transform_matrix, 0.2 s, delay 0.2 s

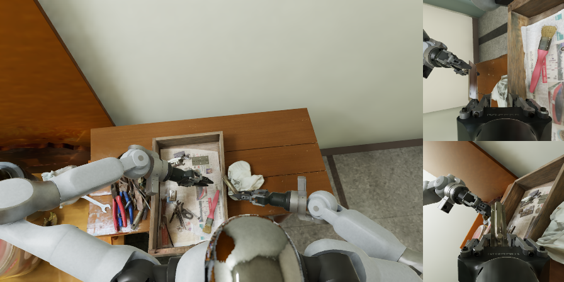R 273 -54 171, 26 93 -24, 48 -34 -81, 32. L 321 47 160, -10 -80 -59, 0 59 -80, 33. Camera -1 56 1182, 44 -3 -90, -6 -100 0
right matrix: 0.839 0.479 0.260 0.273 -0.094 -0.344 0.934 -0.054 0.537 -0.808 -0.244 0.171; gripper: 0.032
left matrix: -0.995 0.000 -0.100 0.321 0.080 0.594 -0.801 0.047 0.059 -0.805 -0.591 0.160; gripper: 0.033

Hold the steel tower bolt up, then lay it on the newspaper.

right matrix: 0.720 0.666 0.195 0.258 0.146 -0.419 0.896 -0.072 0.679 -0.616 -0.399 0.160; gripper: 0.000
left matrix: -0.973 0.065 -0.222 0.311 0.195 0.745 -0.638 0.045 0.124 -0.664 -0.738 0.141
